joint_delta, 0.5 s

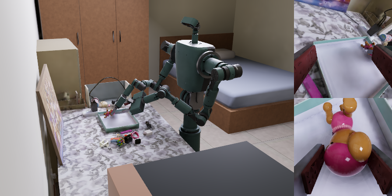R joints 119 -85 41 89 -4 -78 -108, 508 -257 40, 63 1 -78, -28 -93 -24, 41. L joints -86 -115 139 -110 17 61 -23, 483 -1 173, 65 -61 -45, -44 -79 43, 57. Camera 949 1675 872, -32 -88 -34, -94 35 0

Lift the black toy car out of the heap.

R499501500498500502500518 L500500500500500500500499
